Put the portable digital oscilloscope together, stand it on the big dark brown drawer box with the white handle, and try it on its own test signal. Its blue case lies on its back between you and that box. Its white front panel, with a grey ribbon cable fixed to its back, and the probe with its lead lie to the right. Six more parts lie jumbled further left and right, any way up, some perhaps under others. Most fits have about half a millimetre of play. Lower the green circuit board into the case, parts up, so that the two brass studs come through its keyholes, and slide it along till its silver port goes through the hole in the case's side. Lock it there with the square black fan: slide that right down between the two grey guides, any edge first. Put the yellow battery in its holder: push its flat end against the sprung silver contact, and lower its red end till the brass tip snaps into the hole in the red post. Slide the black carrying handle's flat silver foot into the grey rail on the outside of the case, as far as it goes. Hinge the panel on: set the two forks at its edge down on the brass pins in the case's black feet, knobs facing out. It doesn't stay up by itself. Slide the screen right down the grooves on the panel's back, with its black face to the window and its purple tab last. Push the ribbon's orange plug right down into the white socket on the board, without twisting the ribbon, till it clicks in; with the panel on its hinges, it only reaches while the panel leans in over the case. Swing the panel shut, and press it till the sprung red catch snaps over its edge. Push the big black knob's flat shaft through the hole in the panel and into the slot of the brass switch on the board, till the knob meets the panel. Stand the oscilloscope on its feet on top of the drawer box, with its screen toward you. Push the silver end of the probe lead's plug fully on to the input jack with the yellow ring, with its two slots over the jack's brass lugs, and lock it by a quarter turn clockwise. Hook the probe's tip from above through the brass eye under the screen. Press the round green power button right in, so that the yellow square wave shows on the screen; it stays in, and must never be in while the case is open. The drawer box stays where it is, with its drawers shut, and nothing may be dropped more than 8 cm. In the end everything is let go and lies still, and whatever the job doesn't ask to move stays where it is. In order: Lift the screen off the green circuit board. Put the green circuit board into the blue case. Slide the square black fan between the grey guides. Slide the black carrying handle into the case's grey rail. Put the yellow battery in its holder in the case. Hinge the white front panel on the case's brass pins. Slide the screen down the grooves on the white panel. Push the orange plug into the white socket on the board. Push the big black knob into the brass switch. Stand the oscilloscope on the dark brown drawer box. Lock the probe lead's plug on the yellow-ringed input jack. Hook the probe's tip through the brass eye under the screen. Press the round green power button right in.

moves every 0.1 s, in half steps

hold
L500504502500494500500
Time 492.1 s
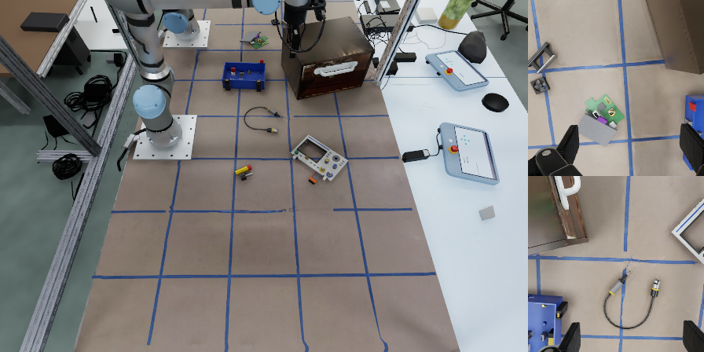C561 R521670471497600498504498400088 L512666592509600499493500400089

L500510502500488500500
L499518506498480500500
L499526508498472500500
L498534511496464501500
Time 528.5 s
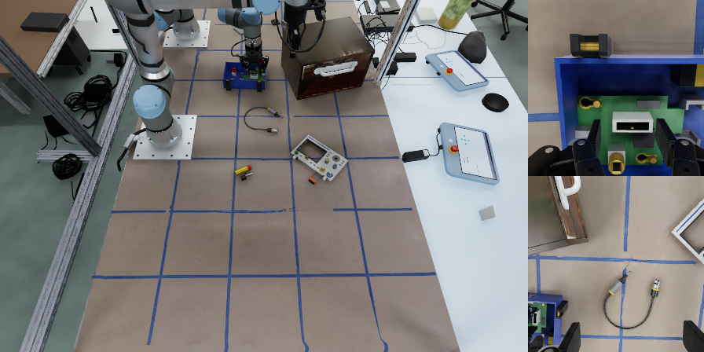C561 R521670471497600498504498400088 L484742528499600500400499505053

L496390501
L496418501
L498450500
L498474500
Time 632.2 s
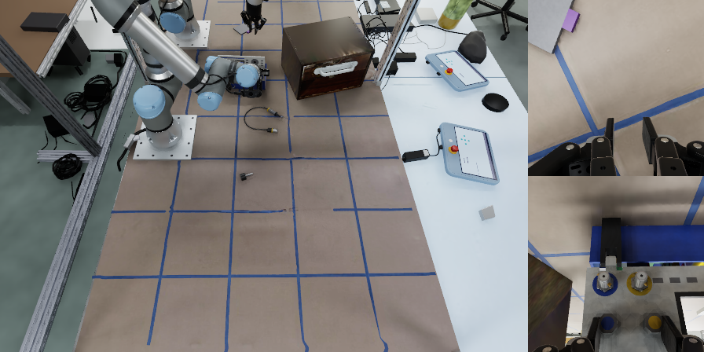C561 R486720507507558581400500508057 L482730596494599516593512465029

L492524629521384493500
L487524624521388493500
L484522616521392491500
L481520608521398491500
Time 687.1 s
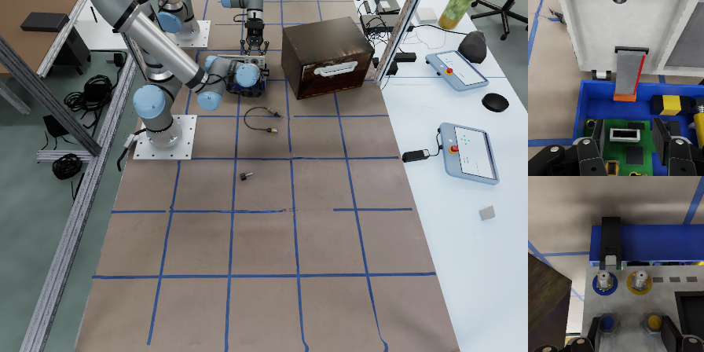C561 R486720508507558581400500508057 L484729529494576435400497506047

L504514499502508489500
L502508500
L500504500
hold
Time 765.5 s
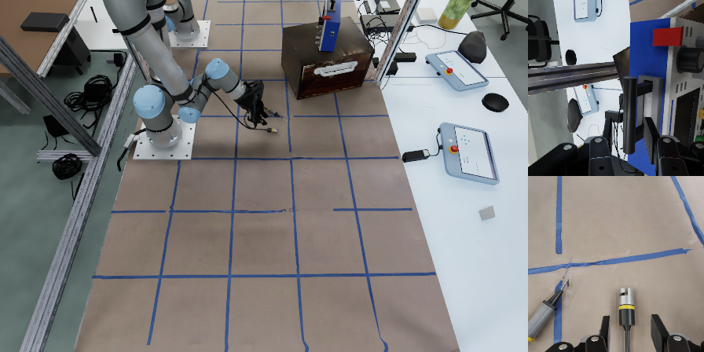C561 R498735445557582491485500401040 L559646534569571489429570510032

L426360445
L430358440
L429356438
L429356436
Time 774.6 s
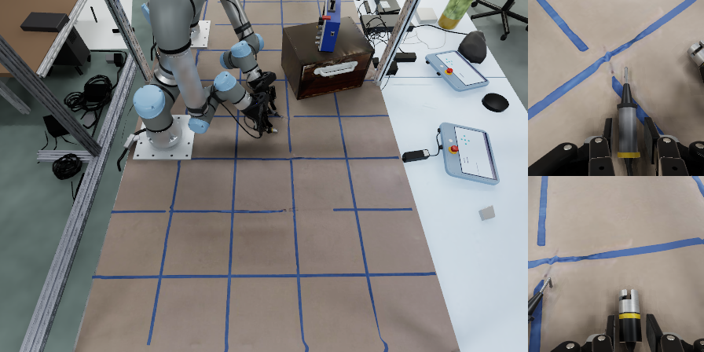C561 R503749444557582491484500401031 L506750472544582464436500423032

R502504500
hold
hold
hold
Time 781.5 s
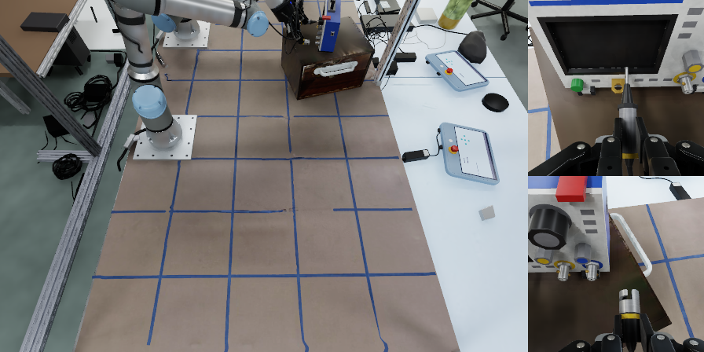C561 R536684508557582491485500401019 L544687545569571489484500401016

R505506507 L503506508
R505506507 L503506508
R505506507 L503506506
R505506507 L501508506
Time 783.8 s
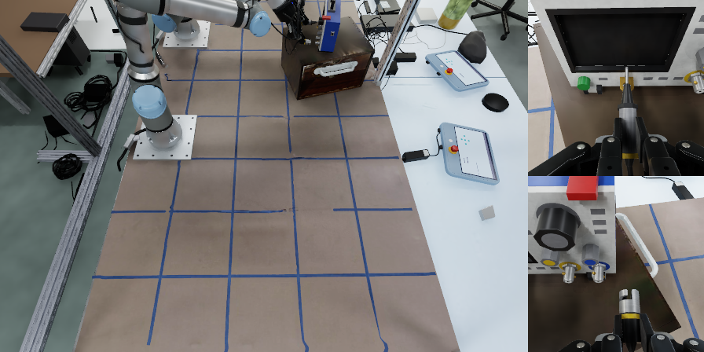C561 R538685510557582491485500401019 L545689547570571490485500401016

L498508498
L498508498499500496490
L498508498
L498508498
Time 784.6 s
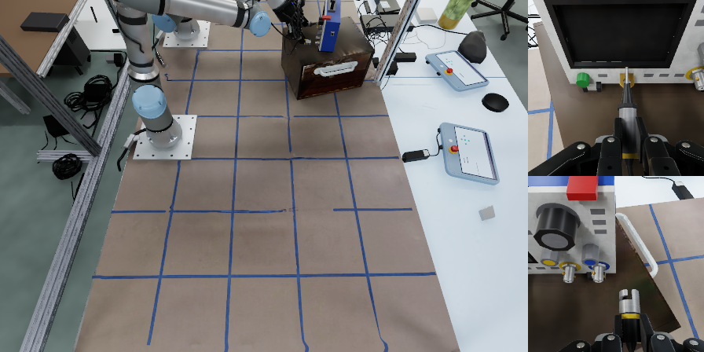C561 R538685510557582491485500401019 L545691547572569489485500401016

L498508500
L500508500499500496490
L500508498499500496490
L500508498499502494490
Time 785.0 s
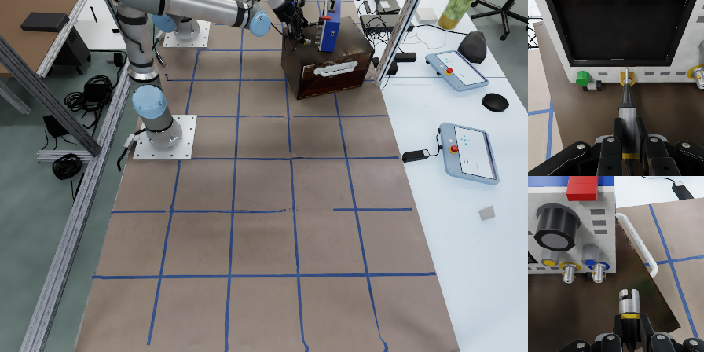C561 R538685510557582491485500401019 L545692547573567489485500401016

L500508498
L500508498499502494490
L500508498
L500508500499500494490
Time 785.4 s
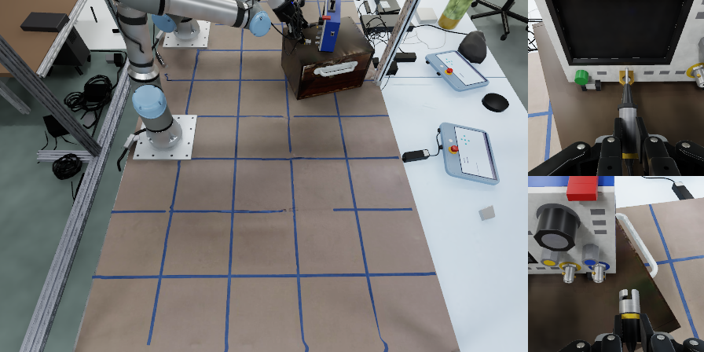C561 R538685510557582491485500401019 L545692547575566489485500401016

L500508500
L500508500
L500508500499500496490
L498508498499500496490
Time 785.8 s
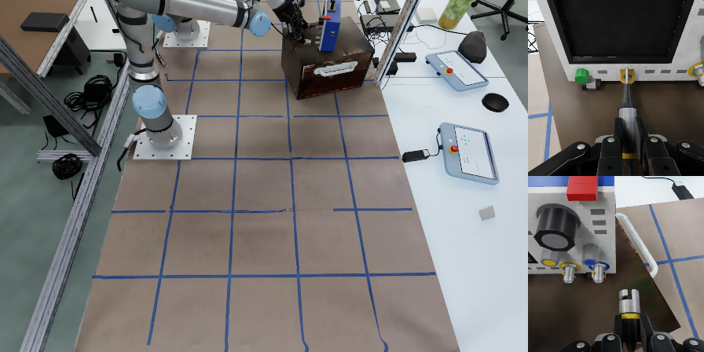C561 R538685510557582491485500401019 L545693547576564489485500401016

L498508498499500494490
L498508498
L500508498
L500508498499500494490
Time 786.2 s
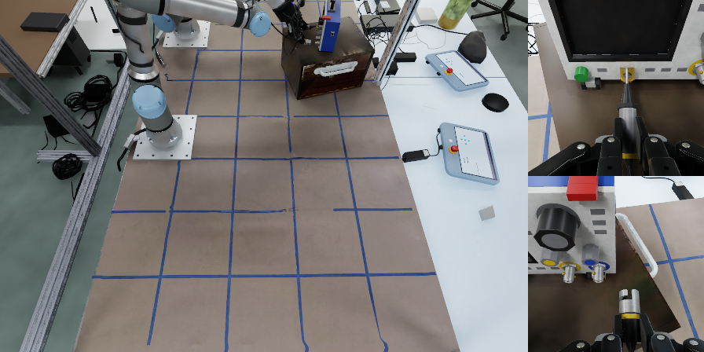C561 R538685510557582491485500401019 L545694547577563488485500401016

L500506498
L500506498
hold
hold
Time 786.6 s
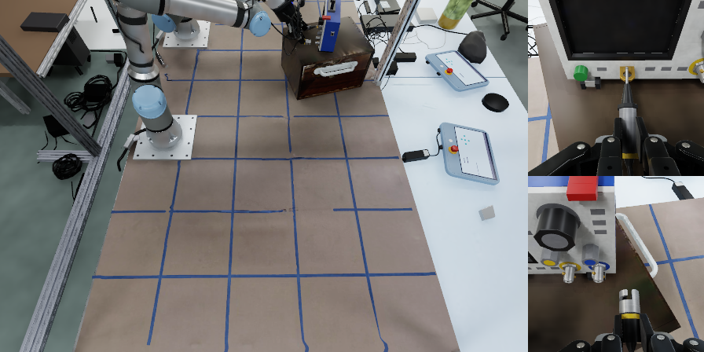C561 R538685510557582491485500401019 L545695547578561488485500401016

hold
hold
hold
hold
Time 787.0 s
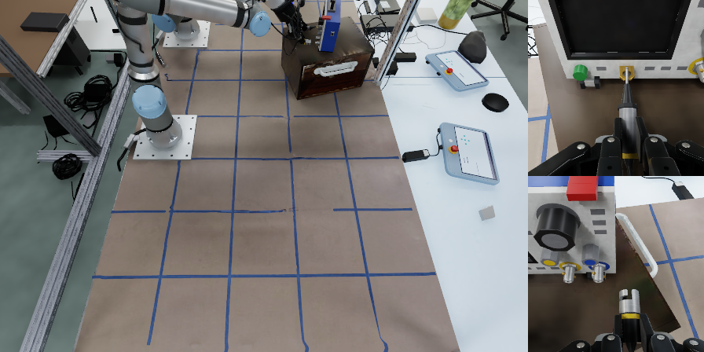C561 R538685510557582491485500401019 L545695547578561488485500401016

L500498500500500500515
L500498500500500500515
L500498500500500500515
L500498500500500500515
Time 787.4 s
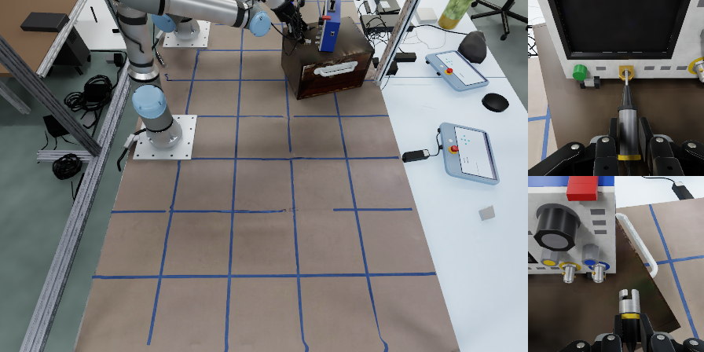C561 R538685510557582491485500401019 L545695547578561488485500401027

L494474501500500500508
L488450502
L491404506
L497364509
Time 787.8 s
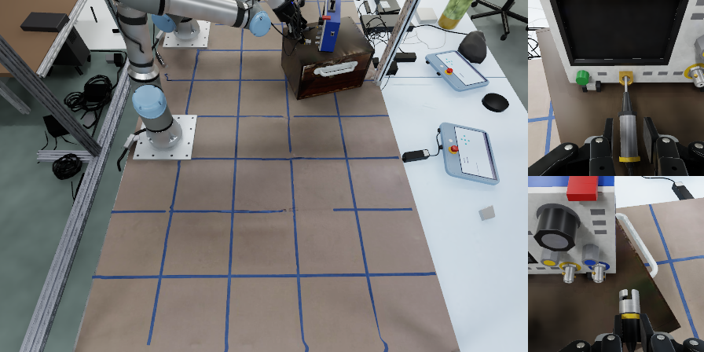C561 R538685510557582491485500401019 L544690547578561488485500401031

L506336511
L512318514
L512356512
L514352512
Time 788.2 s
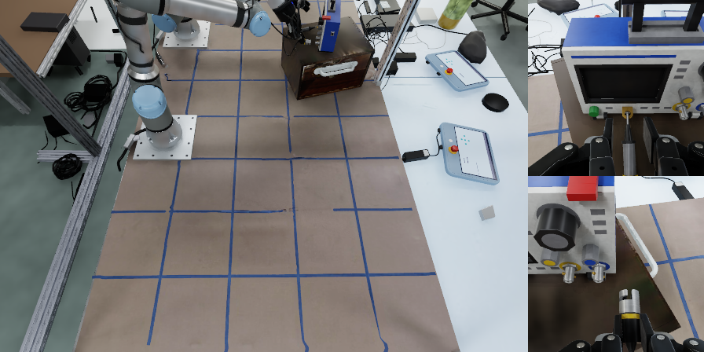C561 R538685510557582491485500401019 L545671549578561488485500401031

L516346514
L520330513
L523316515
L516354512
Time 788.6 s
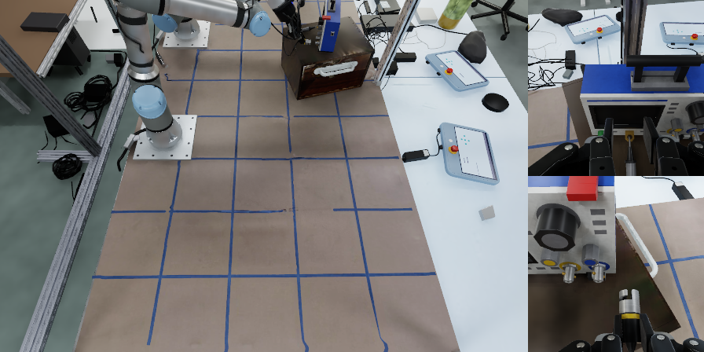C561 R538685510557582491485500401019 L547652550578561488485500401031

L516350514
L516346514
L519330515
L521316515
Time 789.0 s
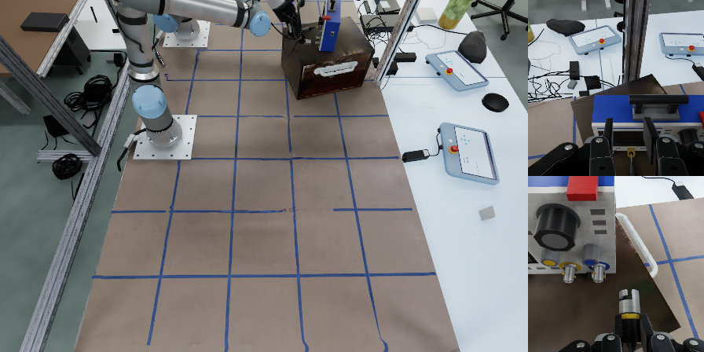C561 R538685510557582491485500401019 L549634551578561488485500401031

L516356512
L516352514
L518346513
L516380512
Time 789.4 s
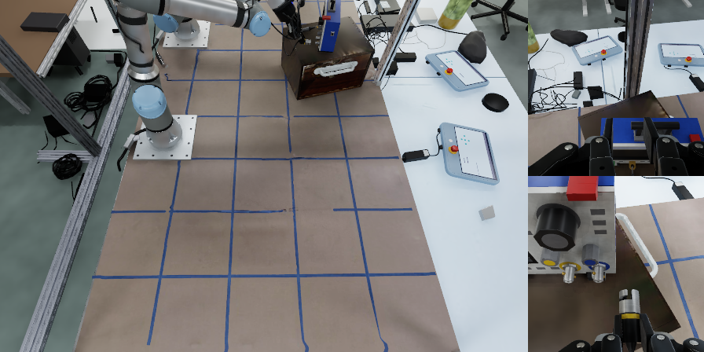C561 R538685510557582491485500401019 L551615552578561488485500401031

L511414508
L507450505
L505474503
L502488502
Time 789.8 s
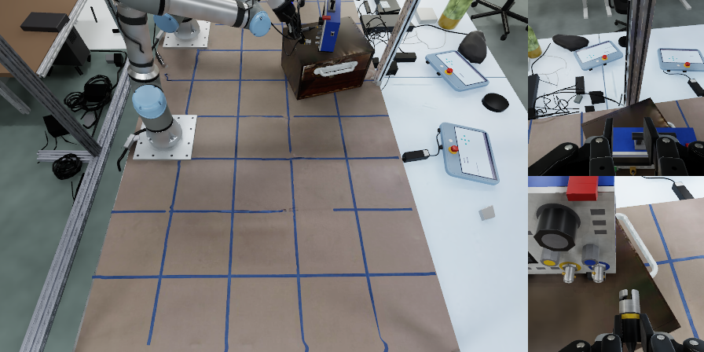C561 R538685510557582491485500401019 L552607553578561488485500401031

L502496502
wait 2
L500504500
L500504500
L500504500
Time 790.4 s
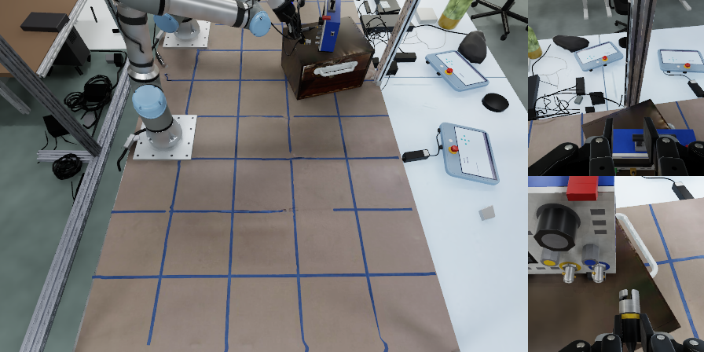C561 R538685510557582491485500401019 L552606553578561488485500401031

L500504500
hold
hold
hold
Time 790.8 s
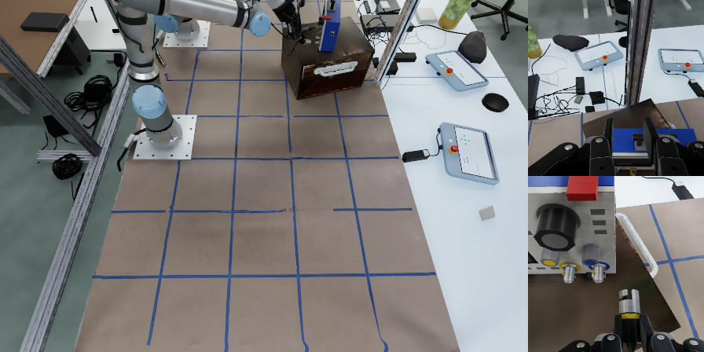C561 R538685510557582491485500401019 L552607553578561488485500401031

L502504500498500502500
L512520498493498509500
L526544498483494521500
L540574498473488537500
L553604500462480551500
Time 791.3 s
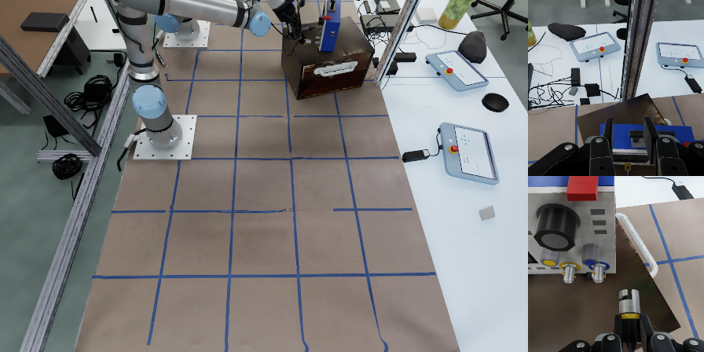C561 R538685510557582491485500401019 L555612553574566486487493401031

L559630503450472567500
L562650508440462580500
L557662513432450592500
L550666520427440603500
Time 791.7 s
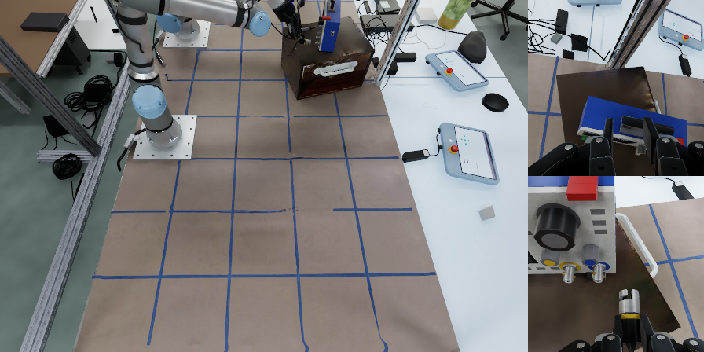C561 R538685510557582491485500401019 L562629554553582477507469405031

L542660524424430609500
L535648529425420615500
L528632534426414619500
L524612537430410619500
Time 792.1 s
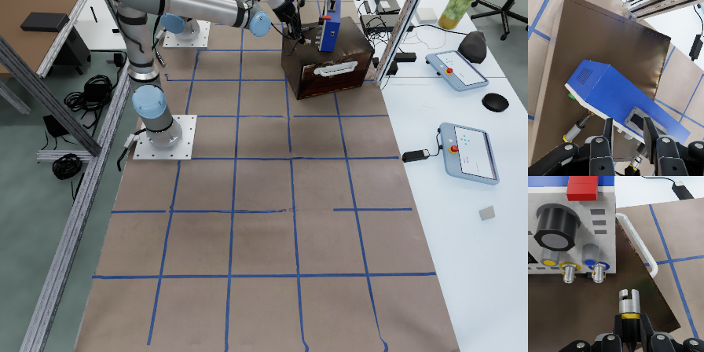C561 R538685510557582491485500401019 L567648557521590461552456427031

L522592539436410618500
L524570539441414613500
L526552538448420604500
L526538536456430590500
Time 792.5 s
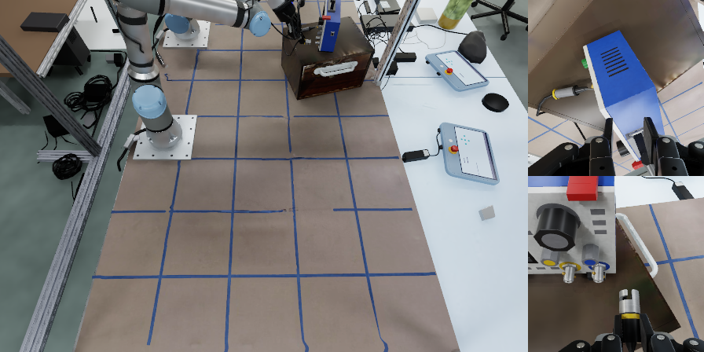C561 R538685510557582491485500401019 L569658561497581442589476462031

L523526533465442574500
L520518525474458555500
L513510516483472535500
L510506511491484522500
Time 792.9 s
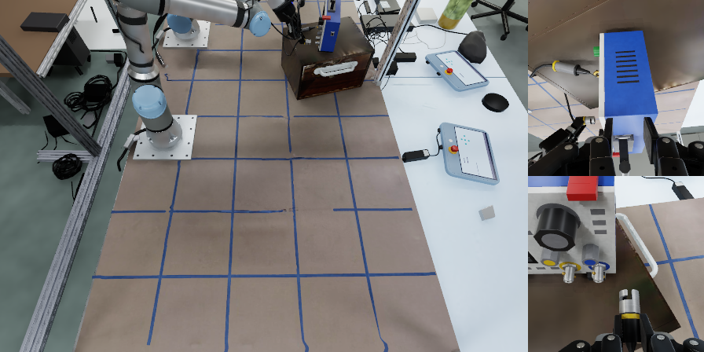C561 R538685510557582491485500401019 L572660565490572431598497482031

L505502505496492511500
L503500504499496506500
hold
hold
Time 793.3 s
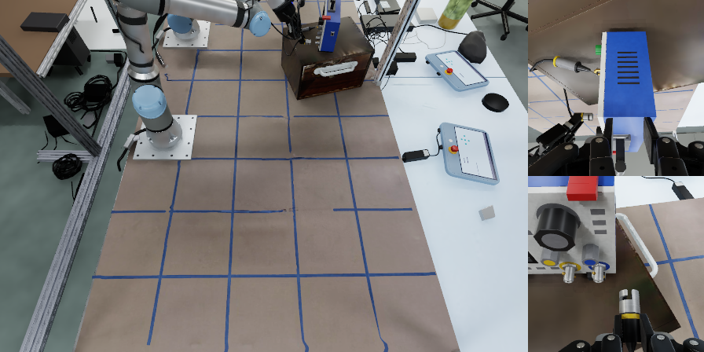C561 R538685510557582491485500401019 L572661565489571430599500485031

hold
hold
hold
hold
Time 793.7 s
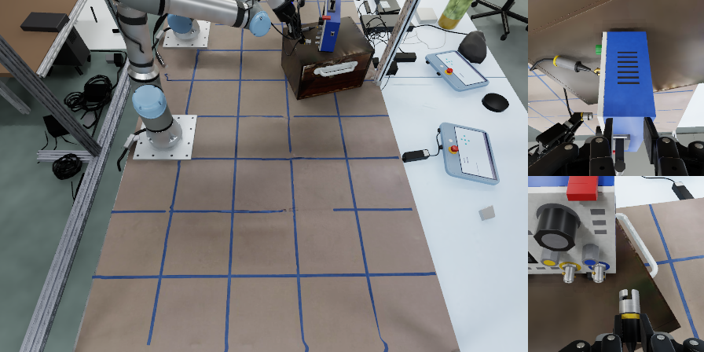C561 R538685510557582491485500401019 L572660565489571430599500485031

L500502498500500498540
L499504496500500498540
L499506494500500498540
L497504492500500500540
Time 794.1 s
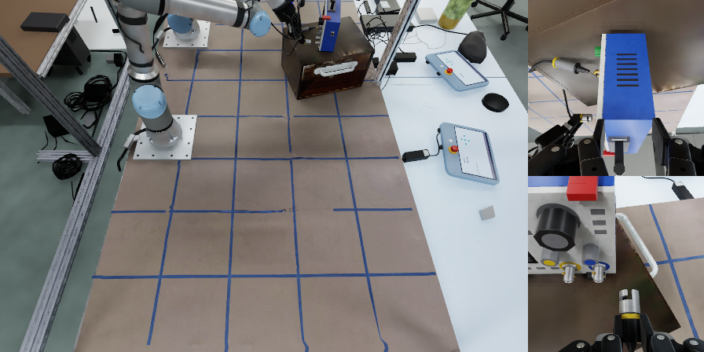C561 R538685510557582491485500401019 L572661565490571430599500485054

L496504490500500500539
L496504486500500500523
L495508483500500500514
L495512479500500500514
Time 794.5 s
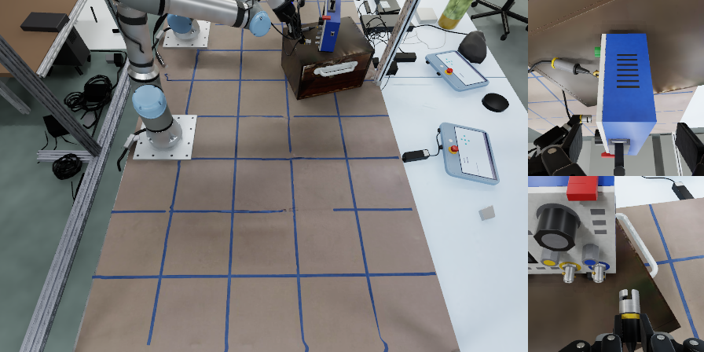C561 R538685510557582491485500401019 L572662564490571430599500485084

L495510481
L495512481
L495512481
L495512481
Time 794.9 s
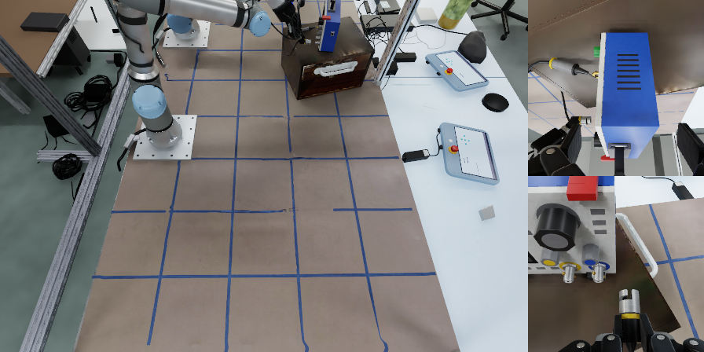C561 R538685510557582491485500401019 L572664562490571430599500486085

L495510483
L495510483
L496508485
L496508485
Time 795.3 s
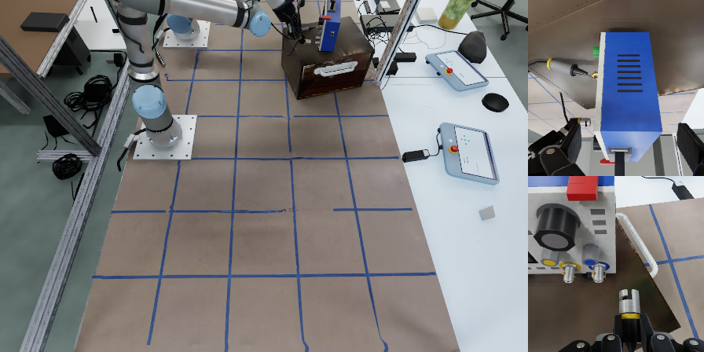C561 R538685510557582491485500401019 L571666561490571430599500486085

L497508484
L498506486
L498506486
L496504488
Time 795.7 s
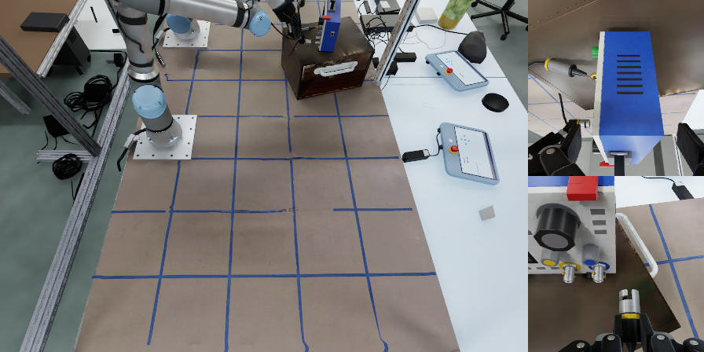C561 R538685510557582491485500401019 L571667559490571430599500486085

L496504488
L496502490
L496502490
L496502490
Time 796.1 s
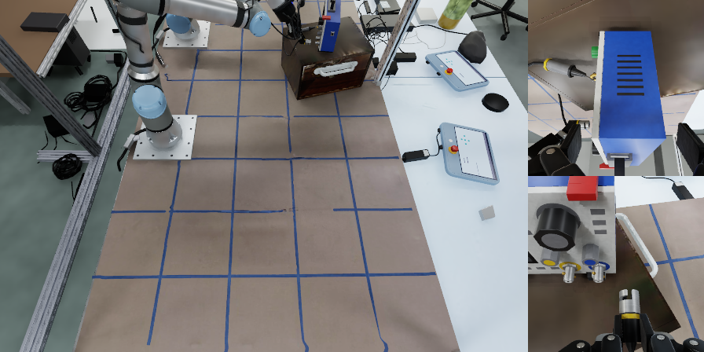C561 R538685510557582491485500401019 L571668559490571430599500486085

L496502490
L496502490
L496502490
L498502490
